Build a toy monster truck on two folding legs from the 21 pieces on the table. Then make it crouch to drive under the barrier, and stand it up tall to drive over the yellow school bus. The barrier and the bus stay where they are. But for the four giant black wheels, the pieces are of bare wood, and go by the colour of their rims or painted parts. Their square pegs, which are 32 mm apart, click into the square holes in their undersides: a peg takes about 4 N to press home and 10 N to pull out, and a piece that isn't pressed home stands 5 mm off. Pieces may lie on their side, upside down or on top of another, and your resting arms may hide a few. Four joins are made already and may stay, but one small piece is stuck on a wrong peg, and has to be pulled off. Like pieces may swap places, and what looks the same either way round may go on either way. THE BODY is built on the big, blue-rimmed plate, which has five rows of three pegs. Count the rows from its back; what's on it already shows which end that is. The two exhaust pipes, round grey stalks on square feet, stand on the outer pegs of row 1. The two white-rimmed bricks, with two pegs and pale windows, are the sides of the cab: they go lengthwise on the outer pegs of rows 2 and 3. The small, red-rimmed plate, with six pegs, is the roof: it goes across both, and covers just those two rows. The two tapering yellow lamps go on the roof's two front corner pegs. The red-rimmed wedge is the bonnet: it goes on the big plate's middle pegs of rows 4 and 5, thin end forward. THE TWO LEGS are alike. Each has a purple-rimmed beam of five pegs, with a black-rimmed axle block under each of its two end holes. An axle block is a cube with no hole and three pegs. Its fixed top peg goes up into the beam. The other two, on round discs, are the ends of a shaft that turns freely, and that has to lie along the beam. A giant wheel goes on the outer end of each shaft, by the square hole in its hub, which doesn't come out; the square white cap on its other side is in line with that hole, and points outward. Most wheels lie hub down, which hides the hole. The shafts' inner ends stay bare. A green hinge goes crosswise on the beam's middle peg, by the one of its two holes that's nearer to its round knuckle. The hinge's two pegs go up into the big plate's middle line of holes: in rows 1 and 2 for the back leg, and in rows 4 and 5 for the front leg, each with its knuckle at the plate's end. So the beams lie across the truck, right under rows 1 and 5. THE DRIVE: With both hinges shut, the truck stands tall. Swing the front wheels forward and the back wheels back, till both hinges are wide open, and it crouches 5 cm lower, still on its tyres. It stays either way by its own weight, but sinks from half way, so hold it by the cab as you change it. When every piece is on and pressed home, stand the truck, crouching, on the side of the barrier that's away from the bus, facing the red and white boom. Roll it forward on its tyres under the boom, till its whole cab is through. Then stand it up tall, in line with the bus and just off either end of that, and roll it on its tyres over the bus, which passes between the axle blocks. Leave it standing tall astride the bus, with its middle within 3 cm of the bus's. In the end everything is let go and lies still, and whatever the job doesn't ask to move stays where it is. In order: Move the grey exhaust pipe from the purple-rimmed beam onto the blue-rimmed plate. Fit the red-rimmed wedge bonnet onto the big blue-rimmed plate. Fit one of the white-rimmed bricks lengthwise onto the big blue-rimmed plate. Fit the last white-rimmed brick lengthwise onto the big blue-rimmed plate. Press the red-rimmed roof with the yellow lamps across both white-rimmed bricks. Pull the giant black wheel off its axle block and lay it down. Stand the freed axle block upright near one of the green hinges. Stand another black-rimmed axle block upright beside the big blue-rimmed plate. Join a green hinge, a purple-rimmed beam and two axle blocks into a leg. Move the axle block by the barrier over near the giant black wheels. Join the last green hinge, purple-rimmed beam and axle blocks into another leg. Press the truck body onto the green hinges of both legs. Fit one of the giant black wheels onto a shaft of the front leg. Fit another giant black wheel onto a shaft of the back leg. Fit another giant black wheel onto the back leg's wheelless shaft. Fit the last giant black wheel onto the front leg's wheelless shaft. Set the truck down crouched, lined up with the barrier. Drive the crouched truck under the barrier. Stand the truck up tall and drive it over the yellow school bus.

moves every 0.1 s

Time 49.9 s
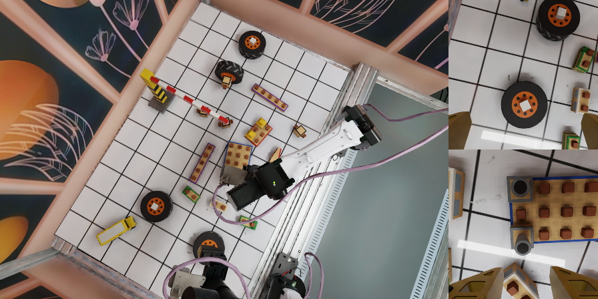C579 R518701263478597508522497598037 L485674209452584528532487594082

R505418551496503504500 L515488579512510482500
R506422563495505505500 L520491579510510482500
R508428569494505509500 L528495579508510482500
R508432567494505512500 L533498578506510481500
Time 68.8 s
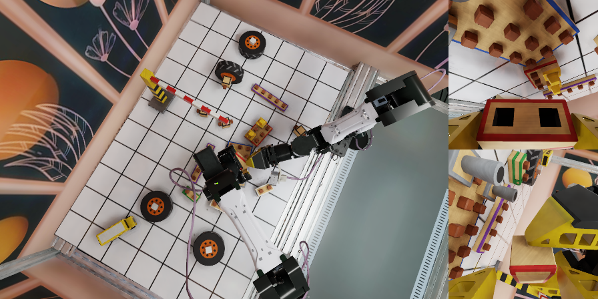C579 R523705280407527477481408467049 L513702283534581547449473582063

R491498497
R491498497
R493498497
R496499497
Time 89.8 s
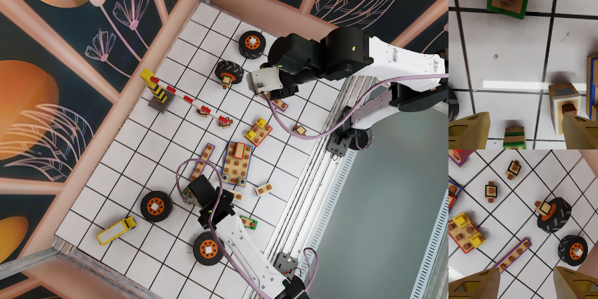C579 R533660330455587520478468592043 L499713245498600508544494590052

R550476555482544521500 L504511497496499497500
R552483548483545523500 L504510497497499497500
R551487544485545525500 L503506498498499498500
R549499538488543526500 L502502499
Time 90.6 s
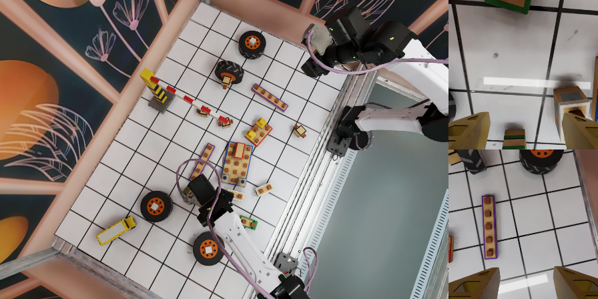C579 R568675353463587534562496578043 L499715245500600506543495590052

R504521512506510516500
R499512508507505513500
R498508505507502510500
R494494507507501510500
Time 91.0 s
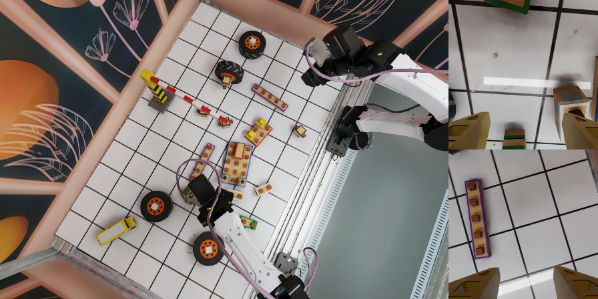C579 R573691352466588533568499573043 L499715245500600506543495590052

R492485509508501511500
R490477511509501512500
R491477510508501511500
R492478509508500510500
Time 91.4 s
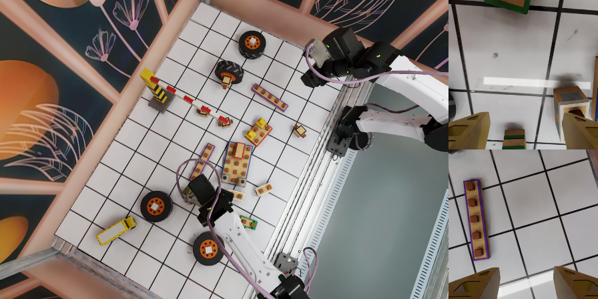C579 R573691352465587534568499573043 L499715245500600506543495590052

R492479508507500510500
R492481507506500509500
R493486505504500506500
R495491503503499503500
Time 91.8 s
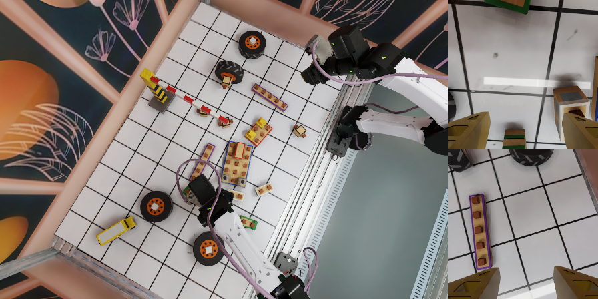C579 R572688354459583538569500573043 L499715245500600506543495590052

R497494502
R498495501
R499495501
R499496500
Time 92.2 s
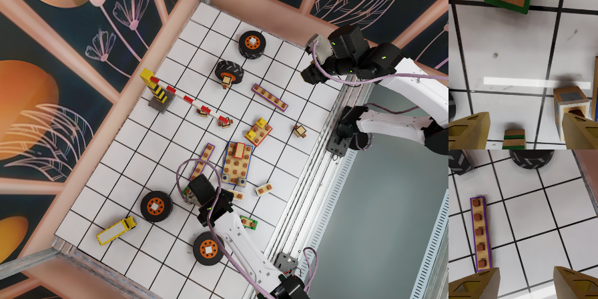C579 R571688354458582539569500573043 L499715245500600506543495590052

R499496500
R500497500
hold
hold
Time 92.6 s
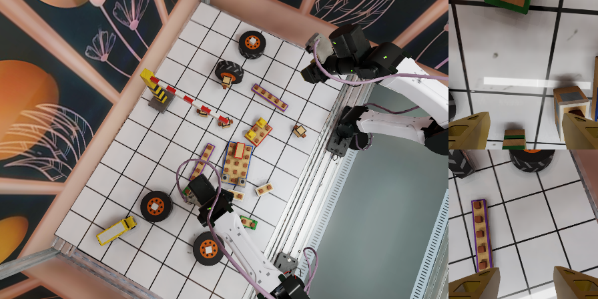C579 R571687354458581540569500573043 L499715245500600506543495590052

hold
hold
L515492506497492491487
L530483512493484483487
L534483526494482482493
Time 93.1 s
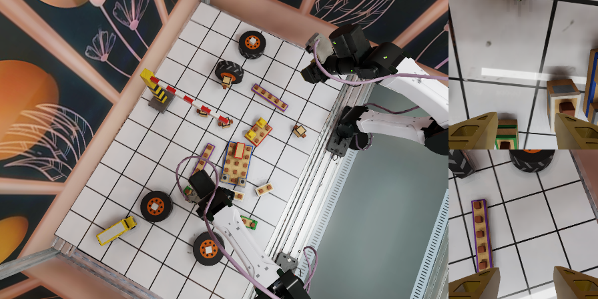C579 R571687354458581540569500573043 L502713248506600502537496593040

L533487534497482484500
L524503521497488490500
L514516508498494495500
L506514500499497498500
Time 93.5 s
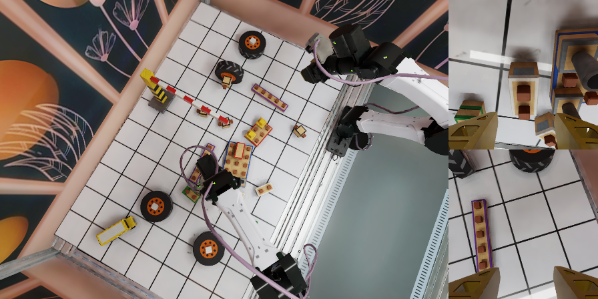C579 R571687354458581540569500573043 L509714256515599500529496596040

L502510499
L499505502
L498504503
L499504502
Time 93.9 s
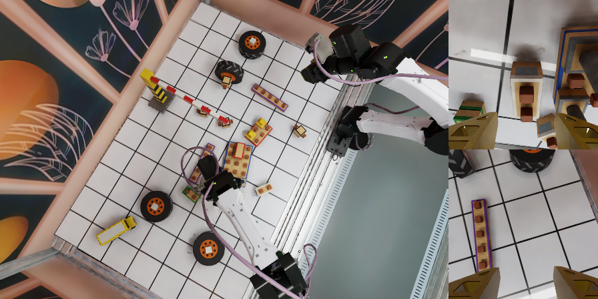C579 R571687354458581540568500573043 L509715255515599499528496596040

L499504502
L499503501
L500502501
hold
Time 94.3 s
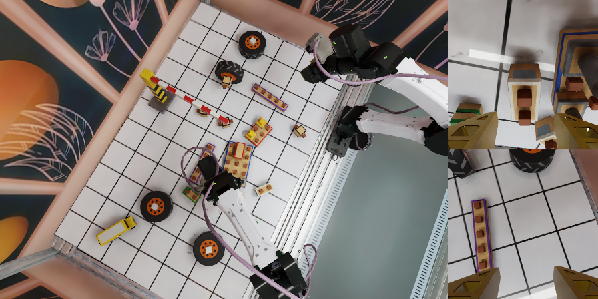C579 R571687354458581540568500573043 L509716256515599500528496596040

hold
hold
hold
L498507500
L496515501501499501500
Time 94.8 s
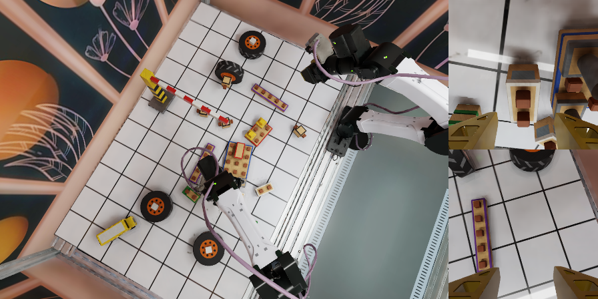C579 R571687354458582539568500573043 L510717256515599501527495596040

L498518499500499501500
L501518497499499500500
L500512499
L499506501
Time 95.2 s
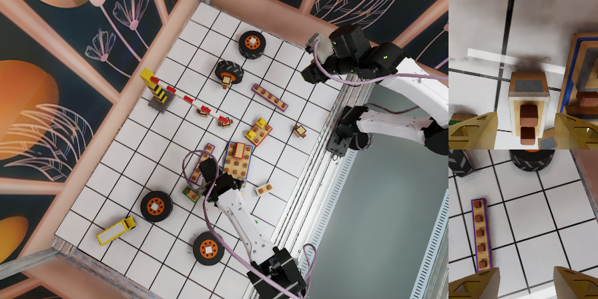C579 R571687354458582539568500573043 L510721255516599500527495596040

L498503502
L499502501
L499502500
hold
hold
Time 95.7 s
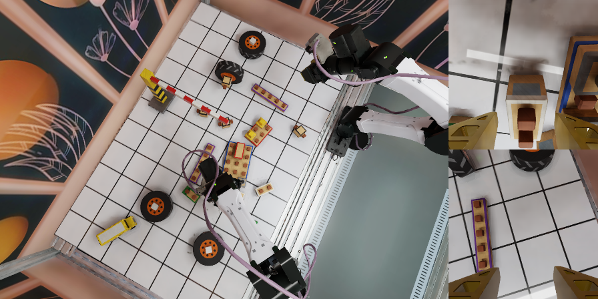C579 R571687354458582539568500573043 L510722255515599501526495596040

hold
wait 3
L500505501
L500510503501501502500
L501512501500501501500
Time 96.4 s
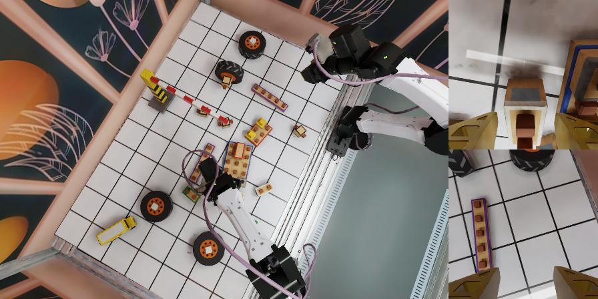C579 R571687354458582539568500573043 L510723255515599501526495596040

L503511498
L502507499
L501505501
L500502502
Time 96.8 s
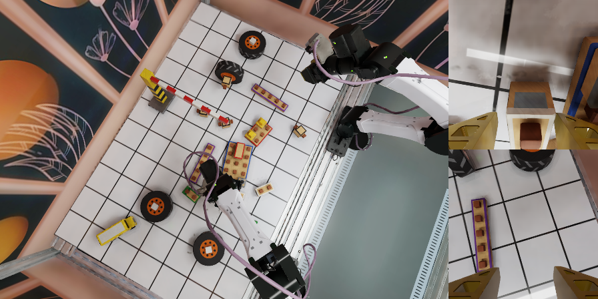C579 R571687354458582539568500573043 L510725254516599500526495596040

L499502502
L499502502
L499502502
L499502502
L499501501
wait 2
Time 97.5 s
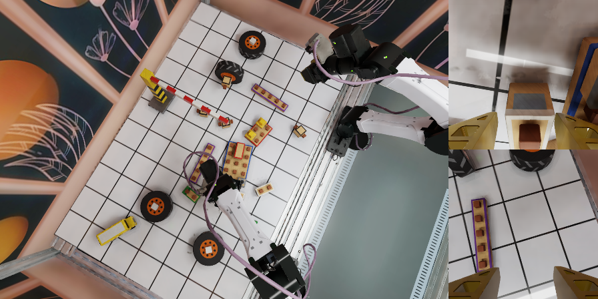C579 R571687354458582539568500573043 L510725255516599501526495596040

L499501501499500501478
L499501500499500500478
L500500498499500500488
L500500498499500500488
L500500498499500500488
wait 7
L500485494497503499490
L500470490496505499490
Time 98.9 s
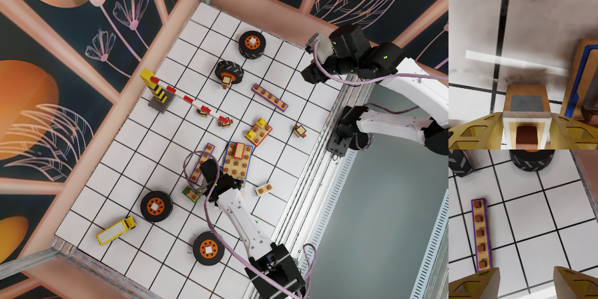C579 R571687354458582539568500573043 L510725255515599500527496596031

L505461482497519500490
L512454477501533502490
L517448482504543503490
L519442490506548504490
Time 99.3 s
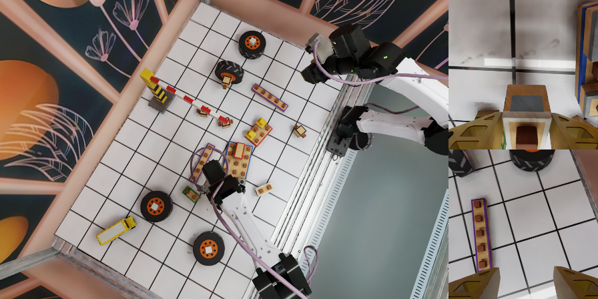C579 R571687354458582539568500573043 L513717250511599496551498586031

L517436508506550504490
L512431522506550504490
L509426535509550506490
L510429537508550507490
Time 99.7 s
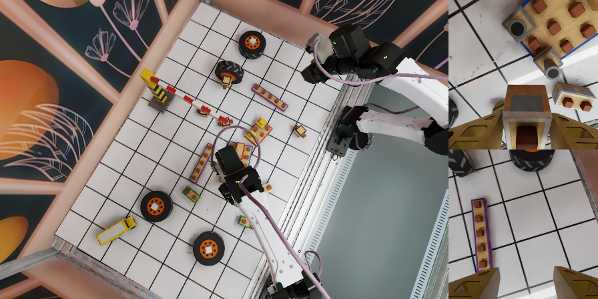C579 R571687354458582539568500573043 L516697259501600504584497553031

L514453537503550507490
L515472541501550508490
L516505539496547506490
L516527537494544504490
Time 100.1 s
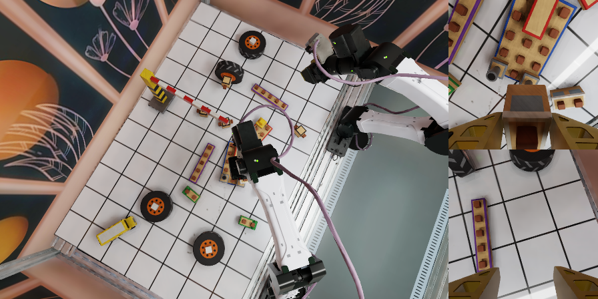C579 R571687354458582539568500573043 L521693271496600505599503510031

L516541522487536500490
L515544513484529497490
L511536511486520495490
L509529509487514494490
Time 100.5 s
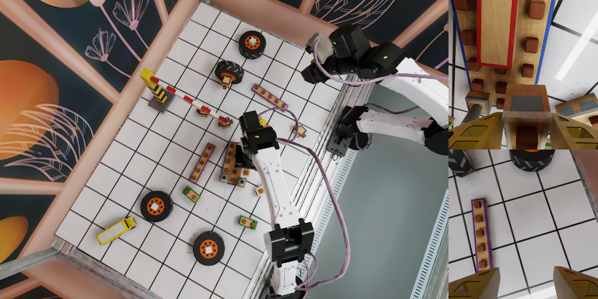C579 R571687354458582539568500573043 L525710275498599490599501485031

L506519506492508495490
L505514503496505497490
L504504499499503497490
L504497500501503498490
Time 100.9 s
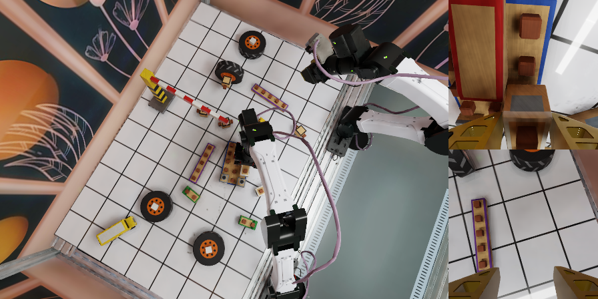C579 R571687354458582539568500573043 L525718277499599483598498481031

L504496500501503498490
L504495500501503498490
L504494500501503498490
L504494500501503498490
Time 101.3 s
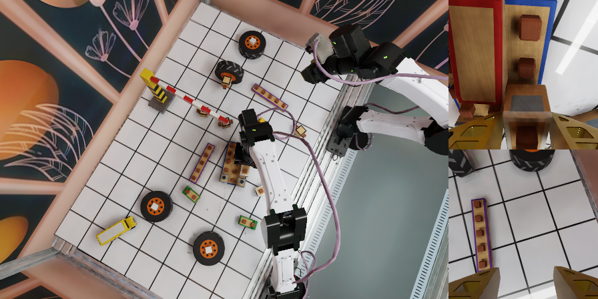C579 R571687354458582539568500573043 L525718277499599483598498481031

L504494500501503498490
L504494500
L503494499
L502494499
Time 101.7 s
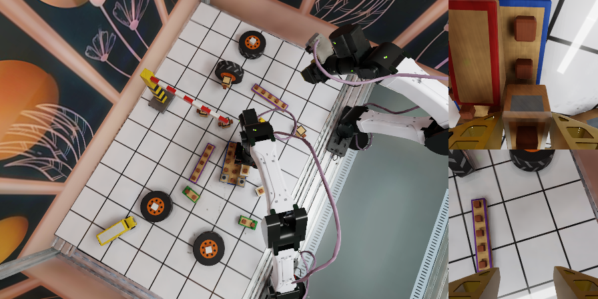C579 R571687354458582539568500573043 L526718277499599483598497478031

L502494499
L502494500
L502494500
L501494500
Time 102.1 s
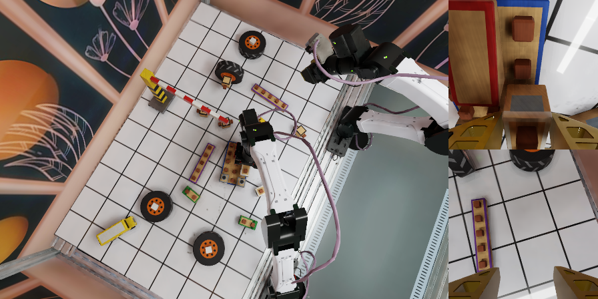C579 R571687354458582539568500573043 L526718277500599483597497478031

L501494500
L501495500
L500496499
L500497499
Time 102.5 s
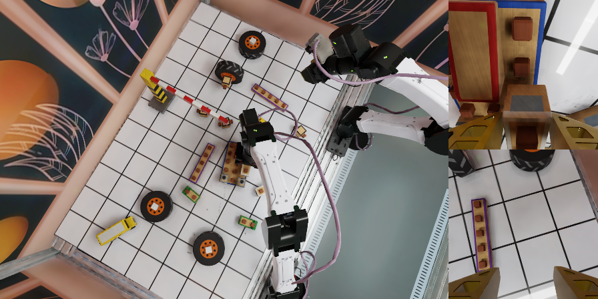C579 R571687354458582539568500573043 L526717277500599484598497478031

hold
hold
hold
hold
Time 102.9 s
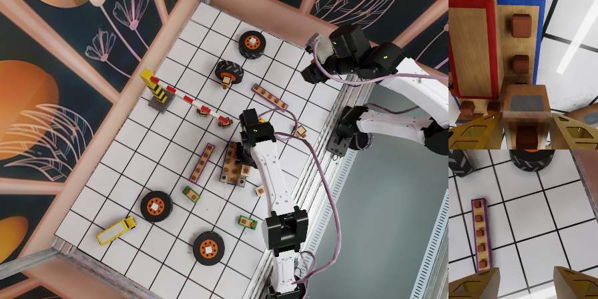C579 R571687354458582539568500573043 L526717276500599484598496478031

hold
L497501499501500499490
L494502498502501499490
L492503497503501499490
L492502499504502499490
L490502504505501500490
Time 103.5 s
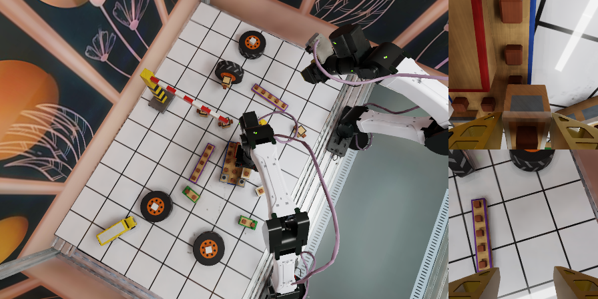C579 R571687354458582539568500573043 L526717274501598483597495477031

L491502506505500500490
L493503507504500500490
L494503506504500500490
L494503506504500500490
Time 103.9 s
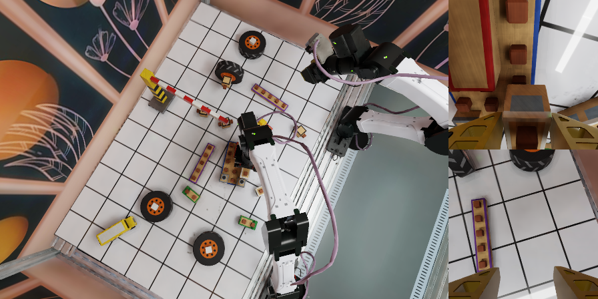C579 R571687354458582539568500573043 L526717274502599484597494476031

L494503505504500500490
L495502505503500501490
L496500504
L499500503
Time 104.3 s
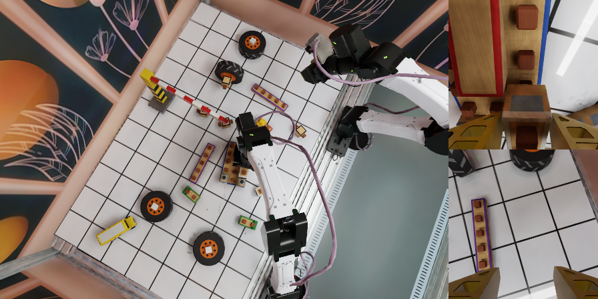C579 R571687354458582539568500573043 L524717275502599486597495476031

hold
hold
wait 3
L500500498
L499500498
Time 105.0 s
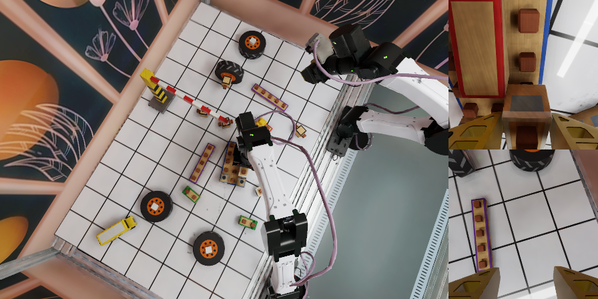C579 R571687354458582540568500573043 L524717275501599487597496476031

L499500498
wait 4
L499506498498500499490
L500511498497500499490
L500511498497500499490
L500510498497499499490
L500510498
L500510498
L500510498
L500510498
L500510498
L500510498
L500510498
L500509498
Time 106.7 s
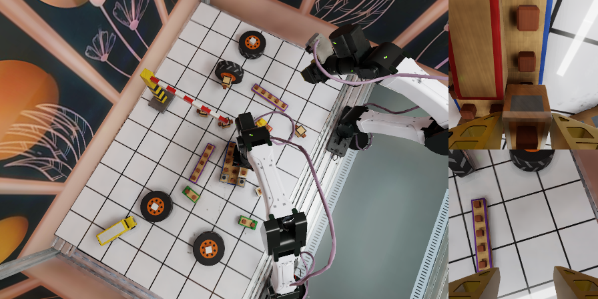C579 R571687354458582540568500573043 L524719275502599486597495476031

L500506499
L500502499
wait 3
L501507501
L502514502
L503524502499500499490
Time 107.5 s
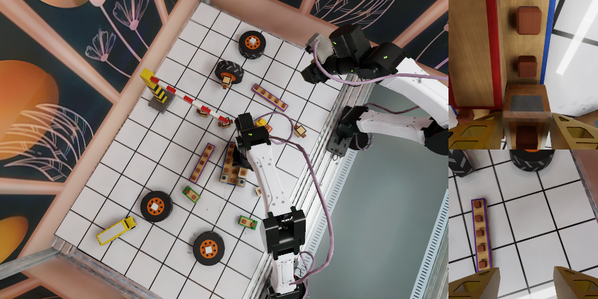C579 R571687354458582540568500573043 L524720275502599485597494476031

L504533503498500498490
L505540504498500497490
L506545504498500496490
L506542502497500496490
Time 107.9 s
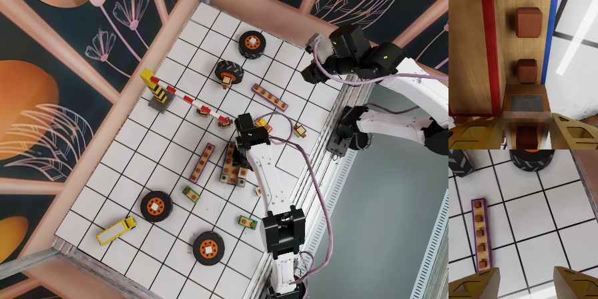C579 R571687354458582540568500573043 L524721275502599484597494477031

L506542502497500497490
L503521500498500499490
L501501498499500501490
L501502499
L501503500
L501503500
L501503500
L501503500
L501503500
L501503500
L501503500
L501503500
L501503500
L501503500
L500502500500500500521
L500501499500500499521
L500500500500500499516
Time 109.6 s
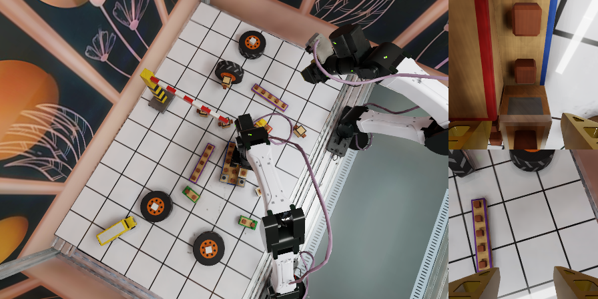C579 R571687354458582540568500573043 L524722274502599483597494477050

L500497502
L501481503500502499500
L502467503499504498500
L506449509510513499500
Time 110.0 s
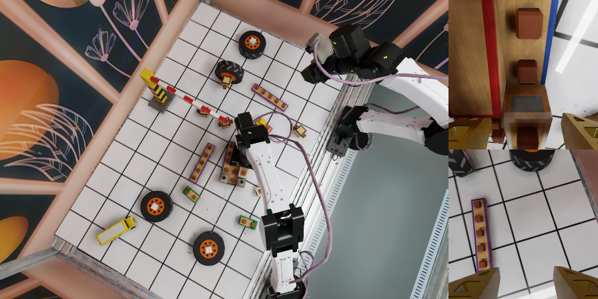C579 R571687354458582540568500573043 L524720276502599484597494476051

L510437512520523500500
L520442494519536499500
L526442487520546497500
L531455480517551496500
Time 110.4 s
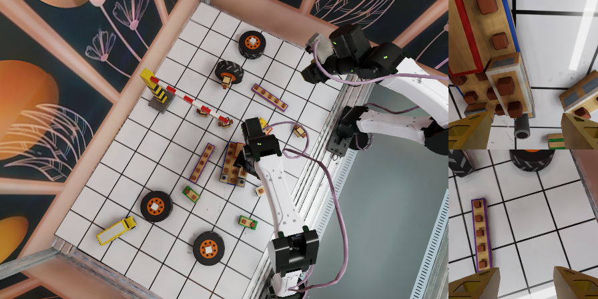C579 R571687354458582540568500573043 L527711270501600490589495455051

L531470477514552496500
L527485478512548496500
L524493481511544497500
L519500488512535497500
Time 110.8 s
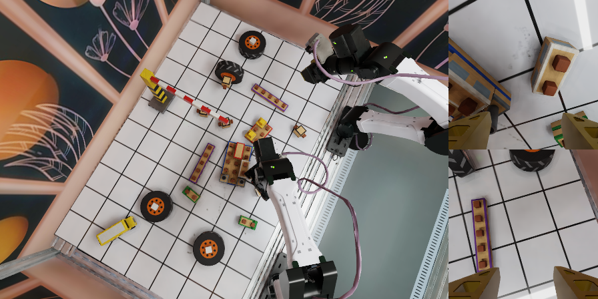C579 R571687354458582540568500573043 L533710256502600492561492421051

L516506492512528498500
L511508495509518498500
L508507497507510498500
L506497505508506498500
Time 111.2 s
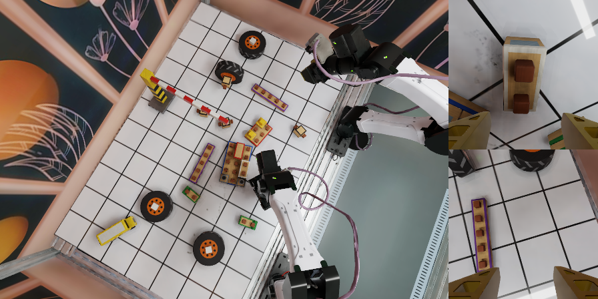C579 R571687354458582540568500573043 L535719248503599490545490411051

L505489509509504498500
L504484512509504499500
L504483511509504498500
L505483510508504498500
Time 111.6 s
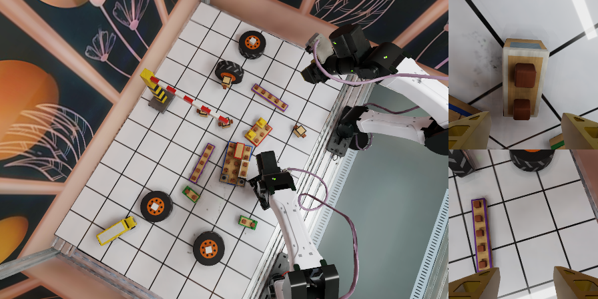C579 R571687354458582540568500573043 L535719249503600491545491411051

L505483509508504498500
L504484508507504499500
L503488506505503499500
L502494504502502499500
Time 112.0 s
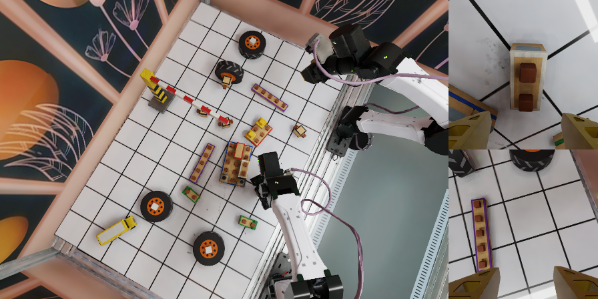C579 R571687354458582540568500573043 L536716250503600497542496409051

L501498503
L500499503
L499499503
L499499502
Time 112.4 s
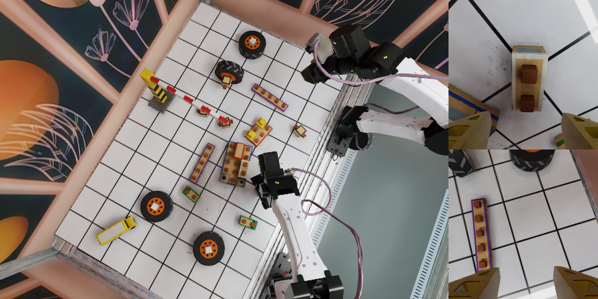C579 R571687354458582540568500573043 L536715250504600498541496409051

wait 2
L500502499
L500502499
L500502498
L500502498
L500503498
L500503498
L500502498
L500502498
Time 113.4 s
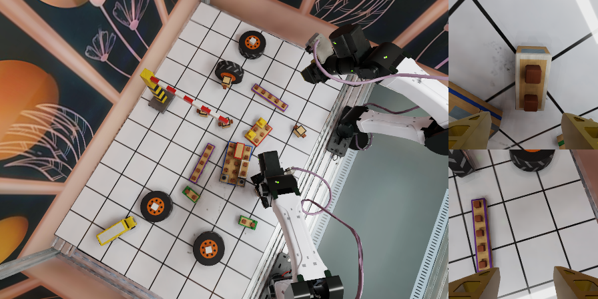C579 R571687354458582540568500573043 L536715251504600498541497409051

L500502498
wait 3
L500508501502501500500
L501516504503502499500
L501523502503503499500
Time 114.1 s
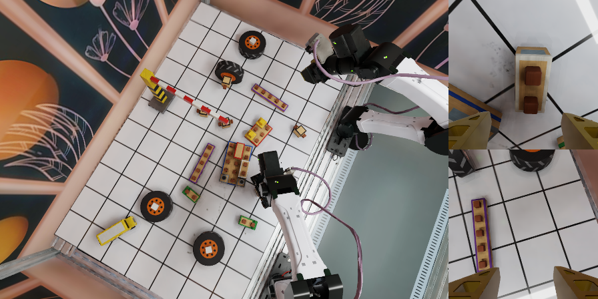C579 R571687354458582540568500573043 L536717251504600498541497409051

L501528500502503498500
L501527500502502499500
L501523502502502499500
L501519502
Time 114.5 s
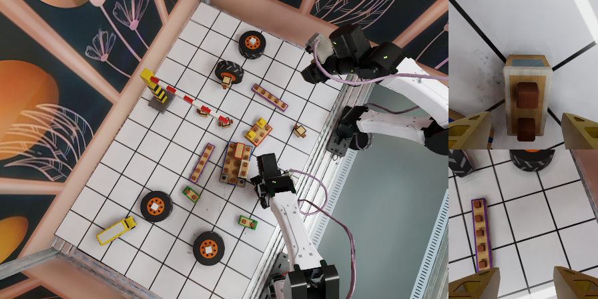C579 R571687354458582540568500573043 L537723250505600497540495408051

L501516500501501499500
L501513499
L501510499
L500508499
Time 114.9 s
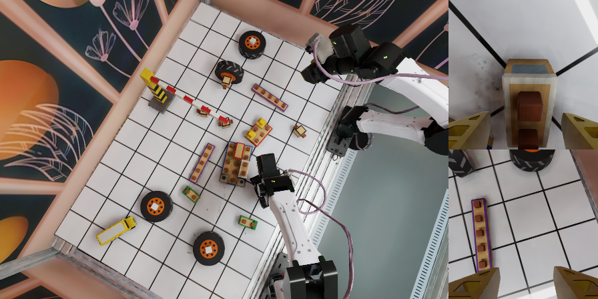C579 R571687354458582540568500573043 L537725250505600497540495408051

L500507498
L501507498
L501505499
L500502501
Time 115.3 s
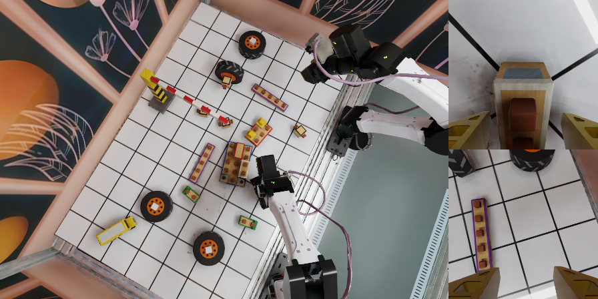C579 R571687354458582540568500573043 L537727250506600497539495408051

hold
hold
hold
L500500499500500500467
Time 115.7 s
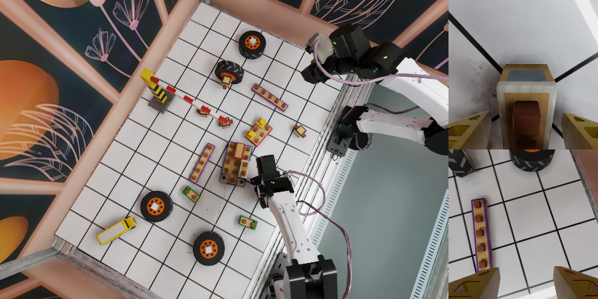C579 R571687354458582540568500573043 L537727250506600498539496408044

L500500499500500500467
L500500499500500500482
L500499500500500500488
L500499500500500500488
L500499500500500500488
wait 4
L501483491496498500490
L502468483492496499490
